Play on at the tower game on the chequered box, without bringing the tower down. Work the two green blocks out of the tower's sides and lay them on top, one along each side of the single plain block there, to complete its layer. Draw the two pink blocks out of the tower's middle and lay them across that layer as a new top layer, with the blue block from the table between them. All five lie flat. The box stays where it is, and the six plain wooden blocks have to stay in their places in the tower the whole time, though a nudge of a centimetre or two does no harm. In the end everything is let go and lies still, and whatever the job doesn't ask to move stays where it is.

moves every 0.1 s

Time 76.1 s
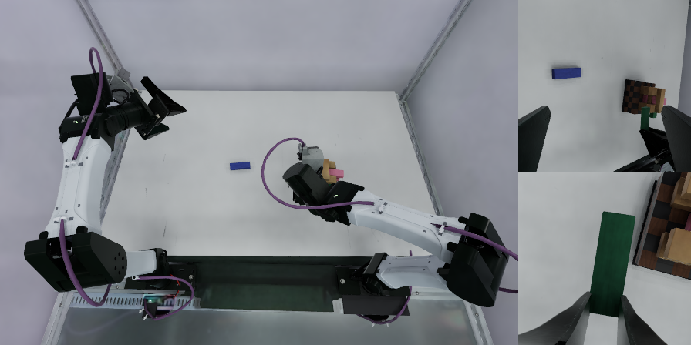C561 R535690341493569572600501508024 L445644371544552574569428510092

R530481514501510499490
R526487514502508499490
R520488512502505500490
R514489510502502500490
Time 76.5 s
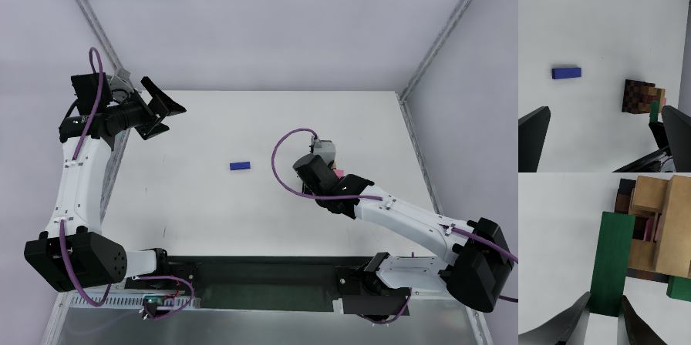C561 R543688346501569572600500499024 L445644371544552574569428510092

R514490510502502500490
R509491507
R504494505
R501497505
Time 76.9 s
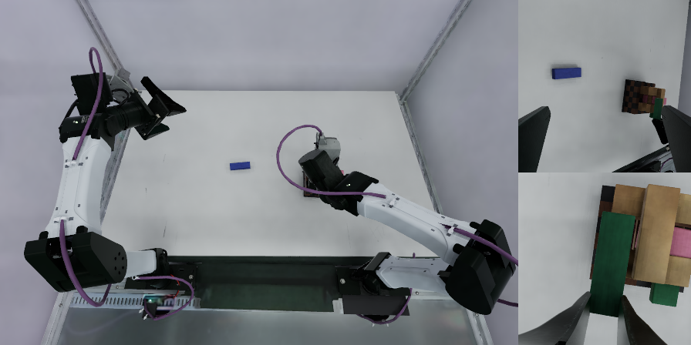C561 R546688348503569572600498497024 L445644371544552574569428510092

R501499505502500502490
R501502505
R499503504
R499504504
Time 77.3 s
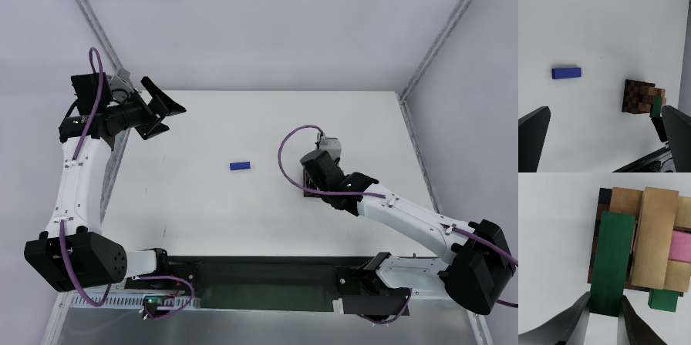C561 R546690348503569572600499497024 L445644371544552574569428510092

R499503503
R499501503
R498499503
R499499503
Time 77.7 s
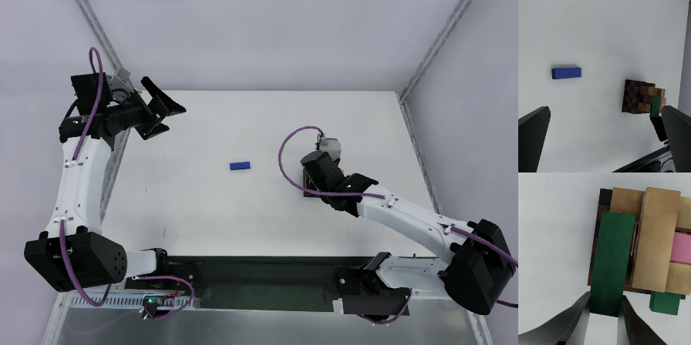C561 R546690349502569573600500497024 L445644371544552574569428510092

R499499502
hold
hold
hold
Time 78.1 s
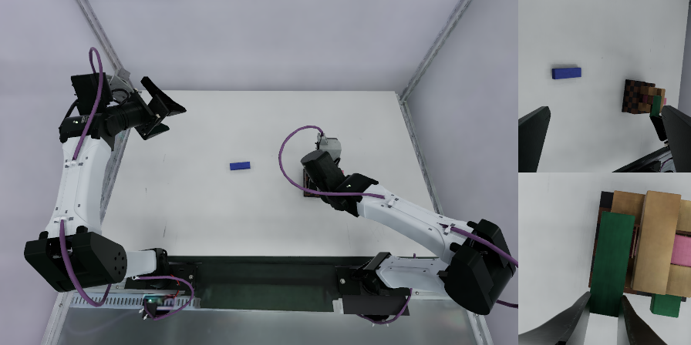C561 R546690349502568573600500497024 L445644371544552574569428510092

hold
R501502500
R502503501499500499490
R503505501
R503506501498501498490
R502504500
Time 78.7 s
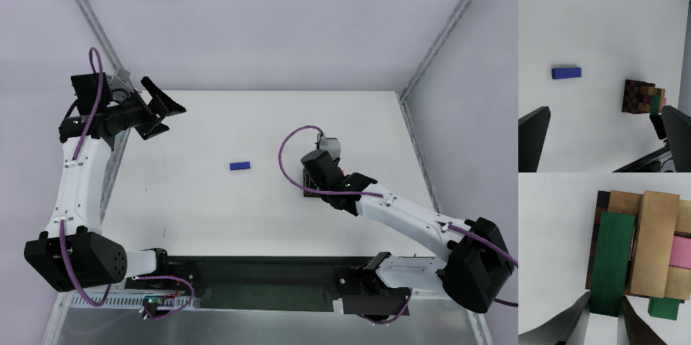C561 R547691350503569572600499497024 L445644371544552574569428510092

R501502500
R501500499500500500515
R501500499500500500515
R501500499500500500513
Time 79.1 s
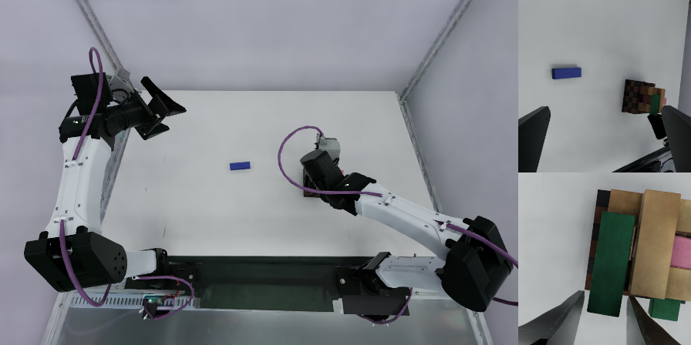C561 R547692350503569572600499497037 L445644371544552574569428510092

hold
hold
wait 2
R499492497
R498483495
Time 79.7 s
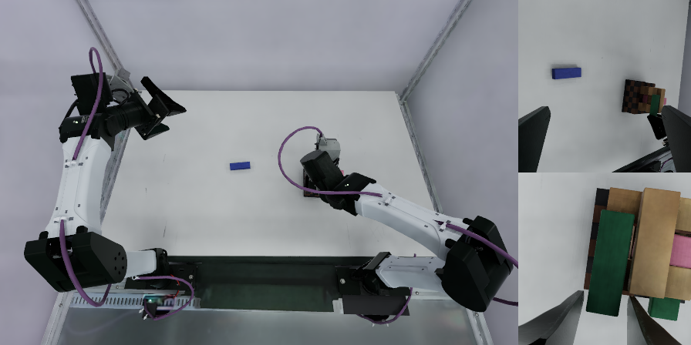C561 R547692349503570572600498497038 L445644371544552574569428510092

R499479494498494498500
R499473496496488496500
R500474499494482495500
R502479500492477493500
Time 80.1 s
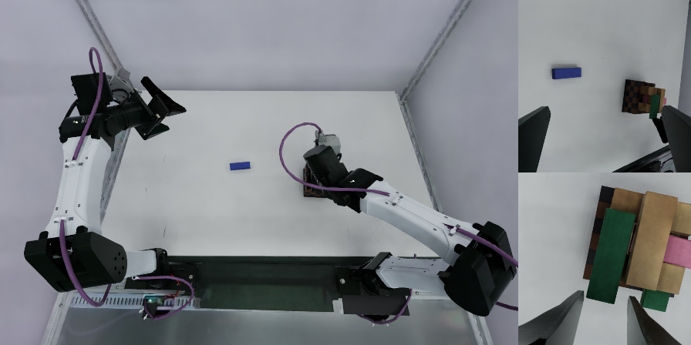C561 R548687349499572569600495506038 L445644371544552574569428510092

R506486500490475492500
R507490500490473492500
R506490501490471492532
R506492502490470492532
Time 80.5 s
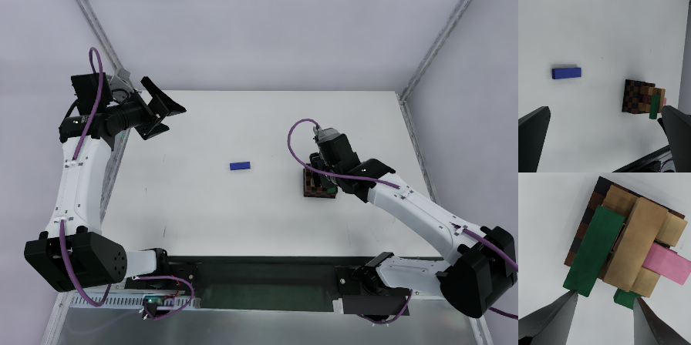C561 R552686349491579561595489528058 L445644371544552574569428510092

R505493502490469492523
R505495502489469492500
R506497501489469492500
R506496501489470492500
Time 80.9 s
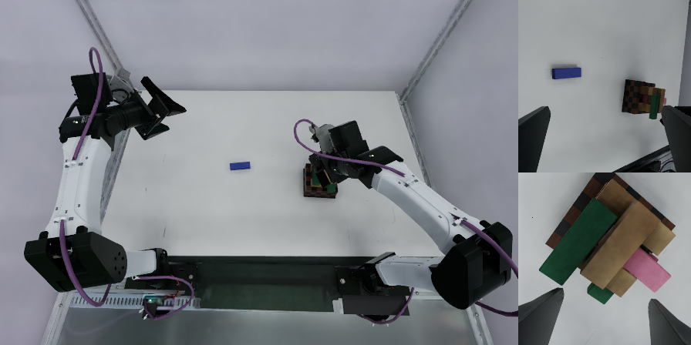C561 R556685351485585551585485551070 L445644371544552574569428510092

R506496501489470493500
R506495501489470493500
R507496500488470493500
R508496499488470493500
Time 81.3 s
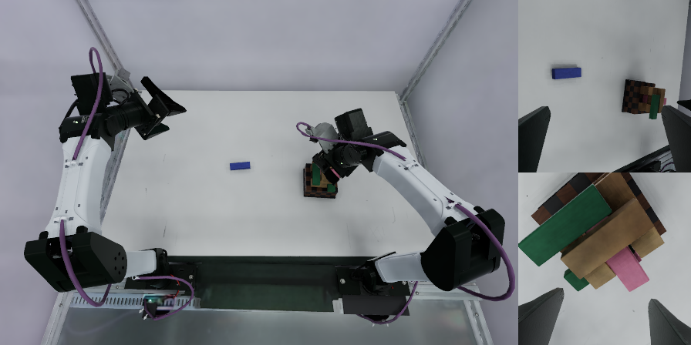C561 R560685353481591538568484572070 L445644371544552574569428510092

R508496498488470493500
R509496497488470494500
R509497497488470494500
R510497496487470494500
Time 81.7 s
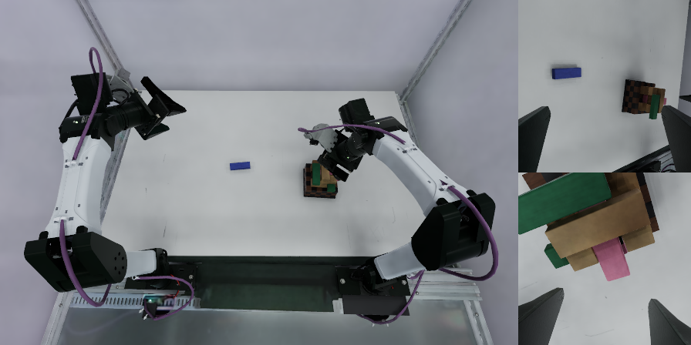C561 R565685355481595524547487587070 L445644371544552574569428510092

R509498496487470494500
R509499495486471494500
R507502495487472494500
R506505495487474495500
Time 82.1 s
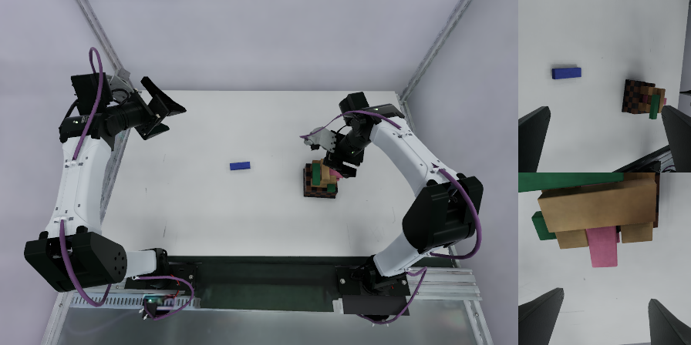C561 R568686357485598511522493597070 L445644371544552574569428510092

R502511496490481497500
R500515497493488499500
R499512497495494500500
R497513496496497500500
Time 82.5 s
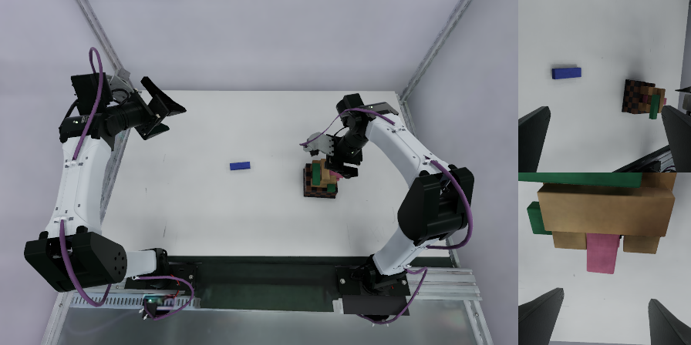C561 R569689358486599505510496599070 L445644371544552574569428510092

R495515495496498500500
R494517495496498501500
R494513495496498501500
R494512496497499501500
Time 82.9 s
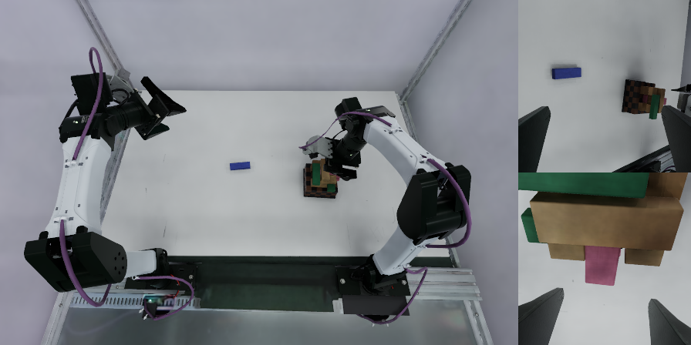C561 R569692358486599504510497599070 L445644371544552574569428510092

R493511496497499501500
R492513495496499501500
R492513495496499501500
R493512495496499501500
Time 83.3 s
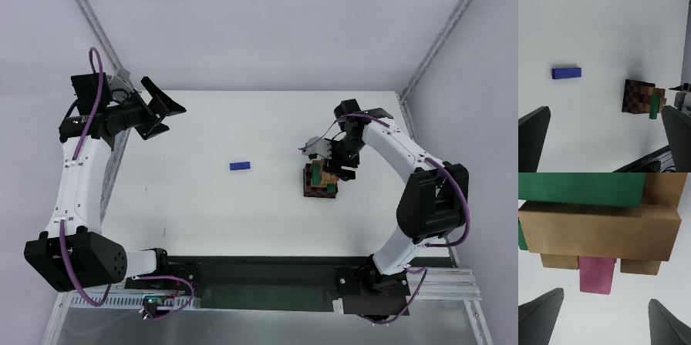C561 R569695358486599505510497599070 L445644371544552574569428510092

R493510494496499501500
R493507494496499501500
R494505493496499501500
R494505493496499500500
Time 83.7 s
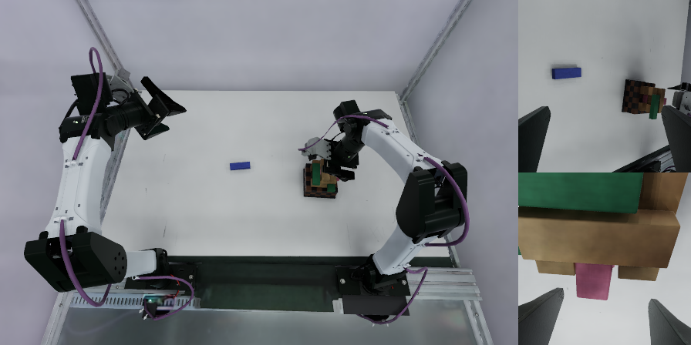C561 R569696358486599505510496599070 L445644371544552574569428510092

R494505492496499500500
R494505492495499500500
R495504492496500500500
R497503494496500501500
R498500495
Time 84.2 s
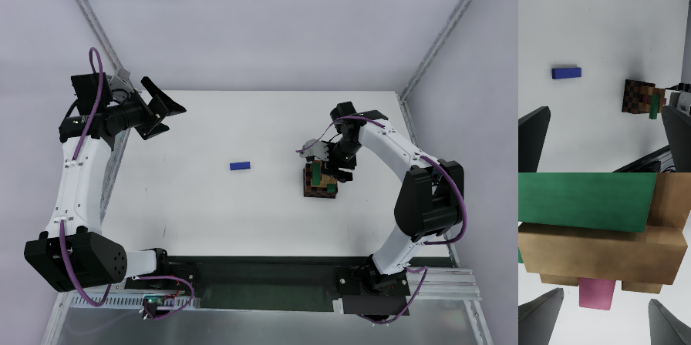C561 R567697358486599503508498600070 L445644371544552574569428510092

R499499496
R499499497
R499499498
hold
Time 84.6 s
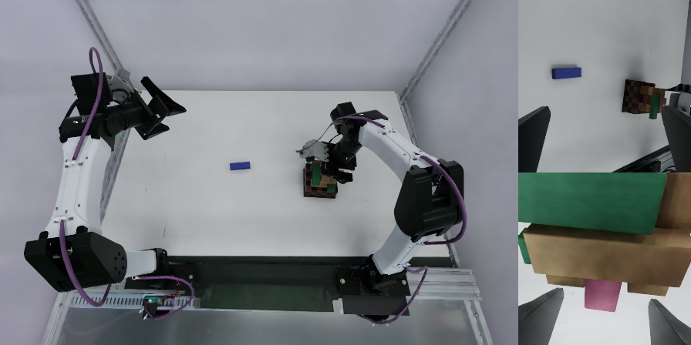C561 R567697357486599502508500600070 L445644371544552574569428510092

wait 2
R500499502
R500499502
R500499502
R500499502
R500499502
R500499502
R500499502501500500460
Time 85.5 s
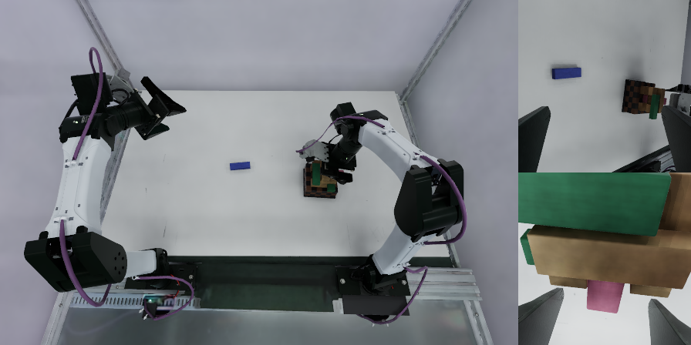C561 R567697356485599501509500600064 L445644371544552574569428510092

R500499502501500500460
R500499502501500500460
R500499502501500500484
R500499502501500500489
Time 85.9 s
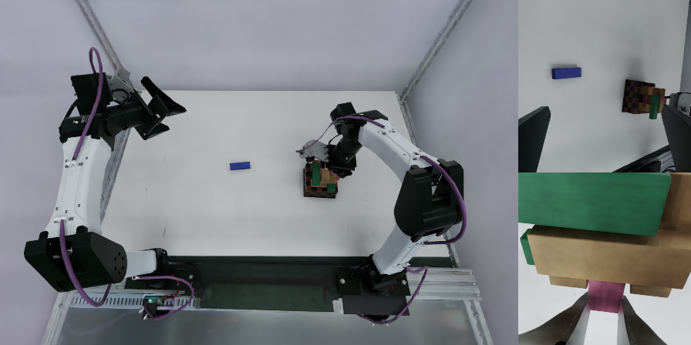C561 R567697356485599501509500600024 L445644371544552574569428510092

R500499502501500500493
R500499502501500500493
R500499502501500500493
R504500500500500498490
R507500499500501497490
R513499498499501494490
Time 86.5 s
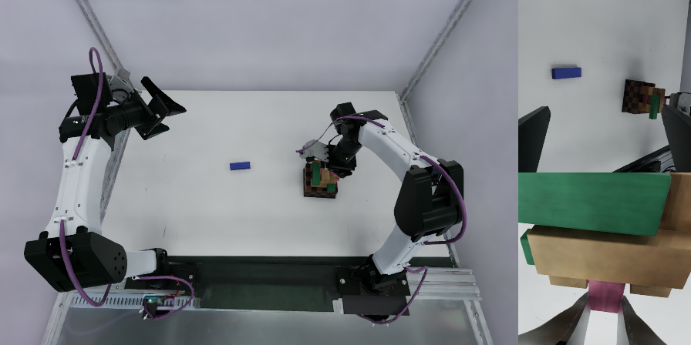C561 R567697356485599501509500600024 L445644371544552574569428510092

R518499498499501491490
R524499497499500489490
R528498496499500487490
R528497496498500489490
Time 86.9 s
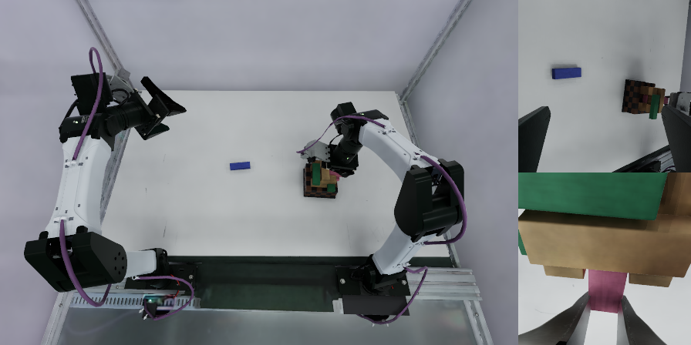C561 R570697357491600502509499600024 L445644371544552574569428510092

R528496495498500492490
R525491495500500494490
R522487496502499496490
R516482497504498497490
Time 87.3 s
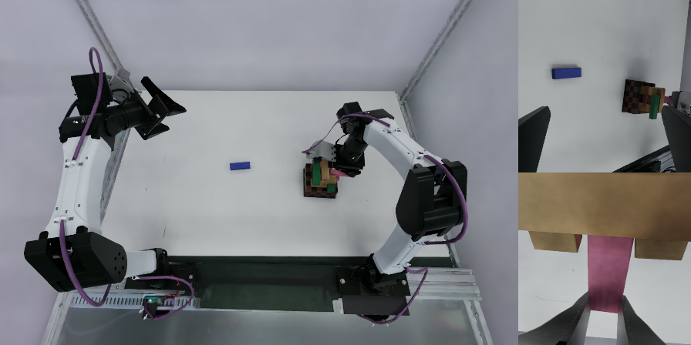C561 R575696357495600501511499599024 L445644371544552574569428510092

R513477497506498498490
R511470496505498498490
R510465496503498498490
R501468500500497499490
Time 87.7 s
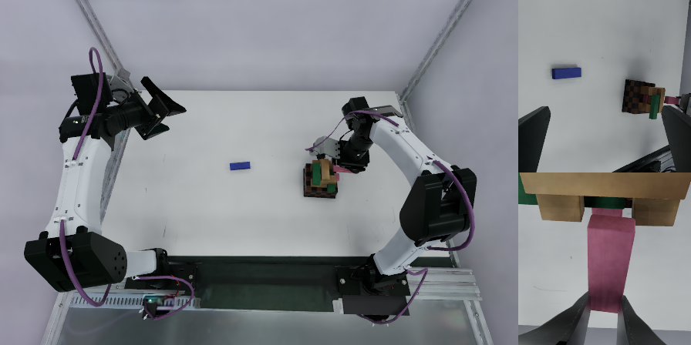C561 R576689358494600506510495599024 L445644371544552574569428510092

R492473503498497499490
R479484506495497500490
R472496507493497500490
R473504503492497500490
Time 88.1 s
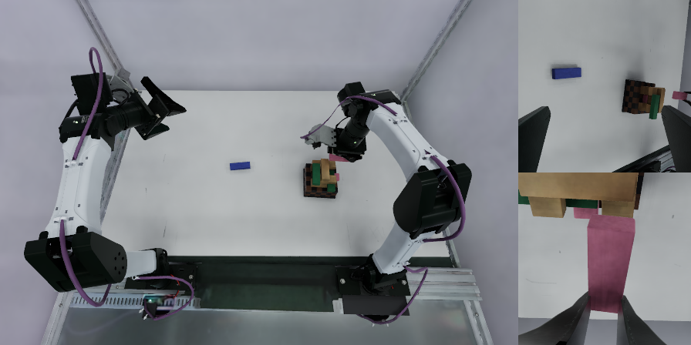C561 R570683363493600506507494600024 L445644371544552574569428510092

R477505500493499500490
R483501500495500500490
R484499502496501500490
R485500501496500500490
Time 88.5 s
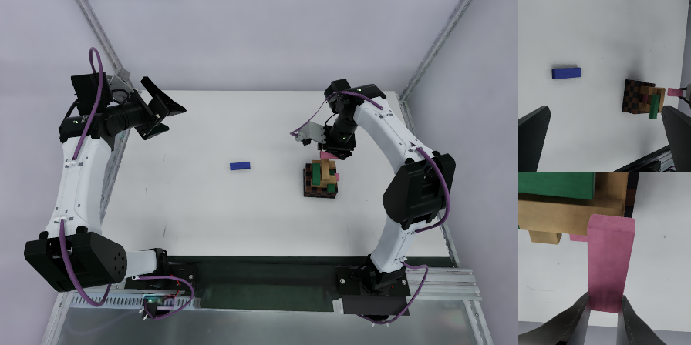C561 R564684366493600503506497600024 L445644371544552574569428510092

R488505498496500500490
R492507496496500500490
R494508495497500499490
R496509496
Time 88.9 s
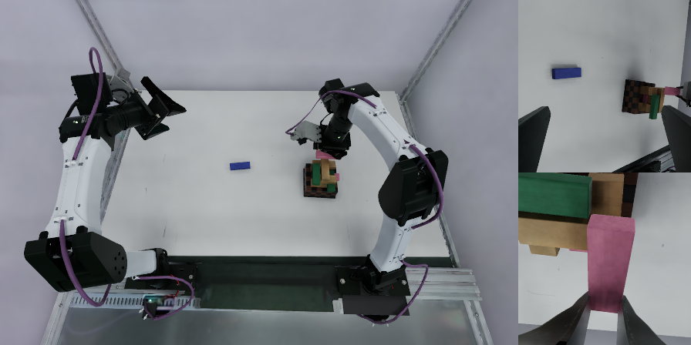C561 R562685366492600502506499600023 L445644371544552574569428510092

R497511496
R499513496
R500513495
R500512495
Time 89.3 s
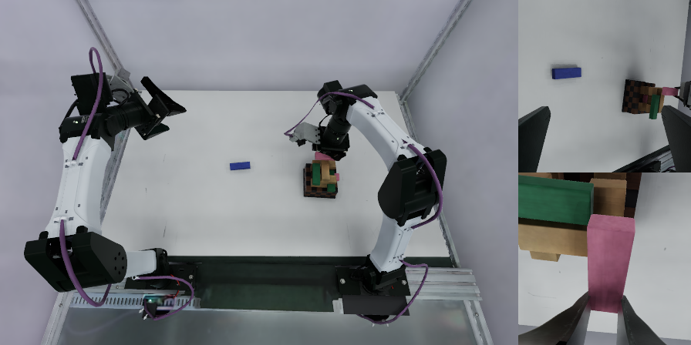C561 R562686366493600501506499600023 L445644371544552574569428510092

R500509496
R500508496
R500508495
R500508495
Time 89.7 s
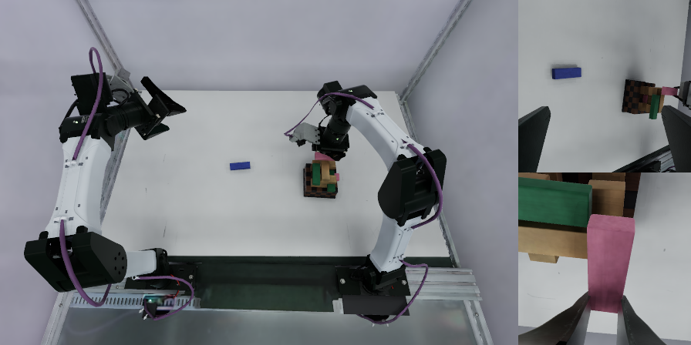C561 R562687366493600501506500600023 L445644371544552574569428510092

R500507495
R500504498
R500502499
hold
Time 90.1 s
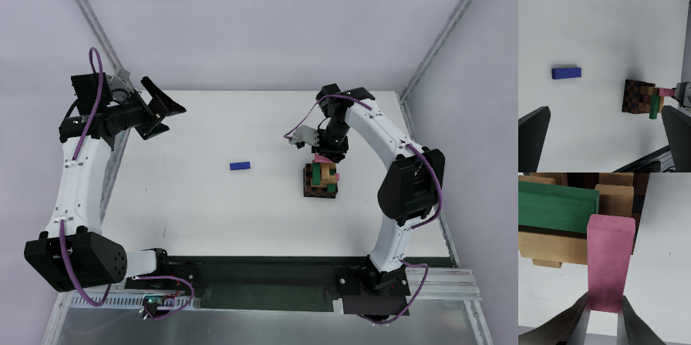C561 R562688365493600500506501600024 L445644371544552574569428510092

hold
R501502500499501502490
R501505500497502505490
R501506500497502504490
R500506500497501504490
R502504500498501502490
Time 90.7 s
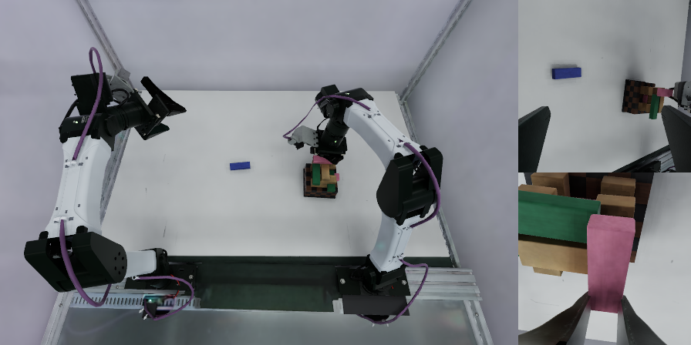C561 R561689364491600498506503600024 L445644371544552574569428510092

R503503500
R503502500
R503502500
R503502500498501502524
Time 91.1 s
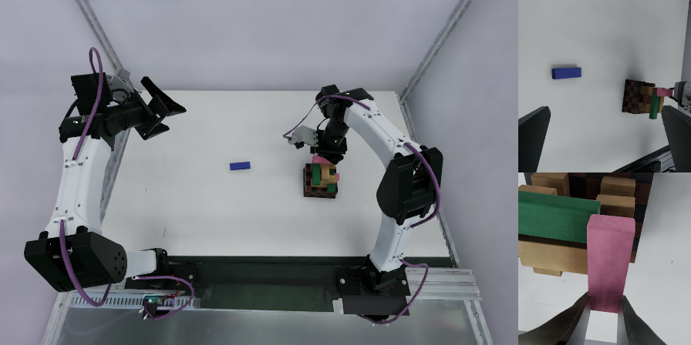C561 R560690364491600498506503600025 L445644371544552574569428510092

R503502500498501502524
R503502500499501501520
hold
hold
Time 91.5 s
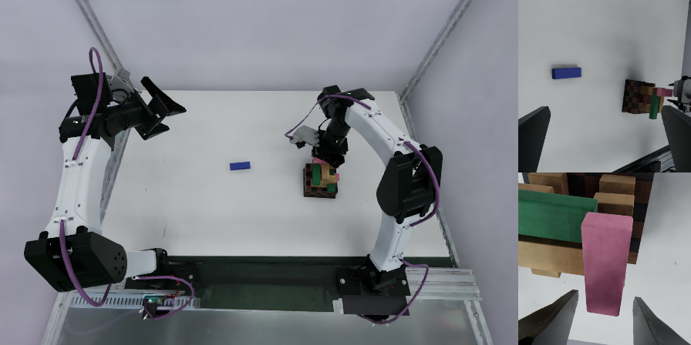C561 R561691364490599496507505600046 L445644371544552574569428510092

R499498500
R499498500
R505493500
R511487500
R515483499502504502500
R516480499505509503500
R512478497508514505500
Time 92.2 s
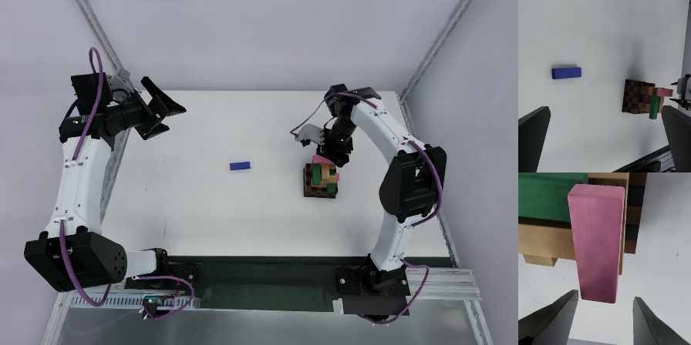C561 R565690365489599497512505599046 L445644371544552574569428510092

R506478494511519507500
R500482492513523508500
R497486492513525509500
R493489495514526509500
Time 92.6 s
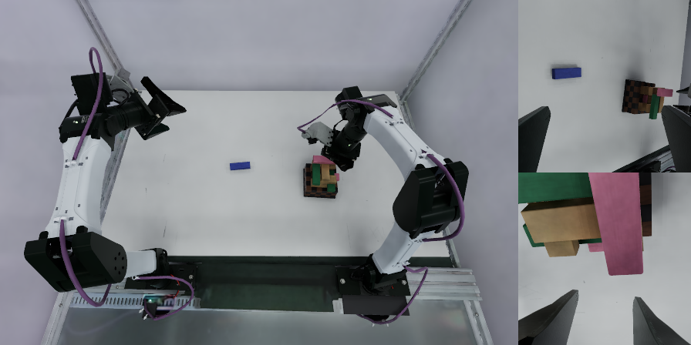C561 R567687360483598506530499595046 L445644371544552574569428510092

R492490496514527510500
R492491497515528510517
R491490498516528510517
R491489499516528510512
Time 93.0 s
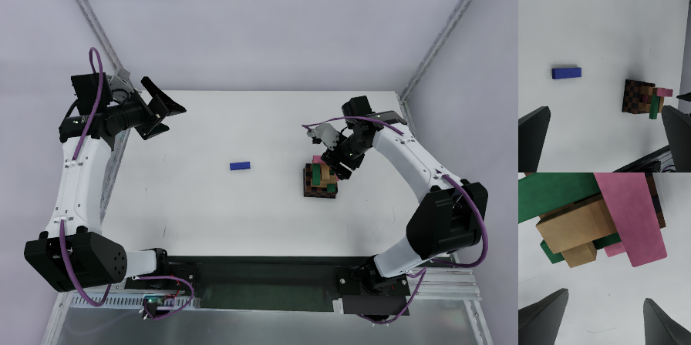C561 R566687355480596520552494585063 L445644371544552574569428510092

R491489500516528510500
R492489500516528509500
R493490500516528508500
R494489500516528508500
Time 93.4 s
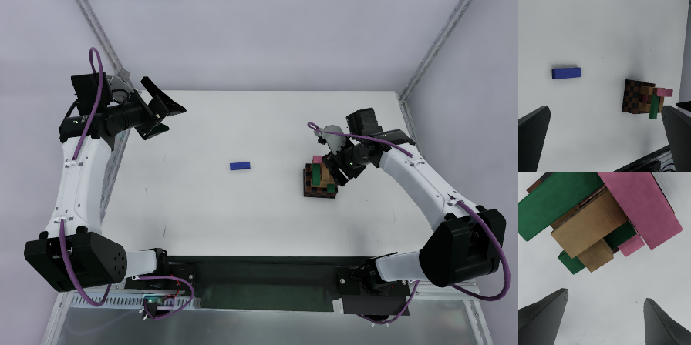C561 R565687350479592534572491569063 L445644371544552574569428510092

R495489501517529508500
R495489501517530508500
R495489501517530508500
R496489502517530508500
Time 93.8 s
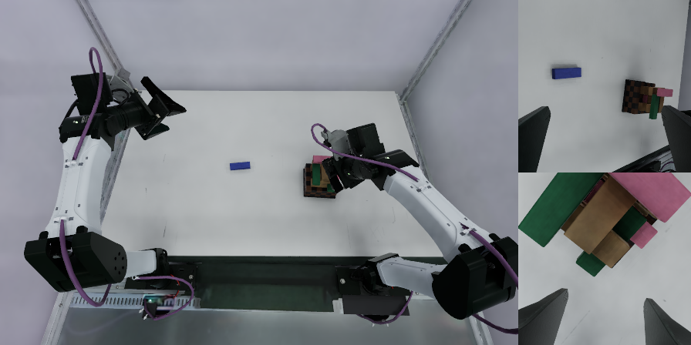C561 R563687346482586547586491550063 L445644371544552574569428510092

R498489502517531508500
R499489502517531508500
R499489502517531509500
R500490503517532509500
